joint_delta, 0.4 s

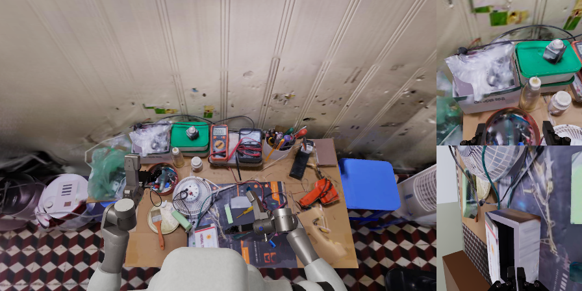R joints -13 34 -17 -102 82 66 -2, 238 -71 95, -2 80 -60, 2 -60 -80, 2. L joints 6 25 6 -126 -38 58 19, 472 223 273, 81 -15 -56, -16 -99 2, 70. Camera 55 -35 1292, 44 -2 -90, -6 -100 -1

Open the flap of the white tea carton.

R505493491507497494499501
